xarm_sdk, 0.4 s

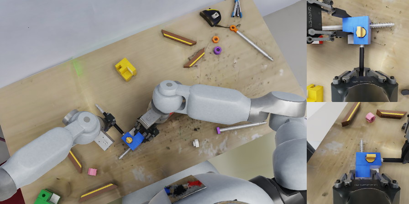R 279 41 42, -17 47 -87, 94 34 0, 36. L 375 108 45, 10 -26 -96, -33 90 -27, 13. Camera 145 41 1239, 20 -9 -98, -42 -91 0
right.set_servo_cartesian([279.3, 41.2, 41.8, 180.0, -30.0, 109.9])
right.set_gripper_position(301)
left.set_servo_cartesian([374.6, 108.4, 45.4, -164.1, 0.2, -159.8])
left.set_gripper_position(105)

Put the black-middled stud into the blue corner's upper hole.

right.set_servo_cartesian([279.4, 41.1, 41.9, 180.0, -30.1, 109.9])
right.set_gripper_position(0)
left.set_servo_cartesian([372.8, 115.4, 40.3, -146.7, -0.4, -160.0])
left.set_gripper_position(0)
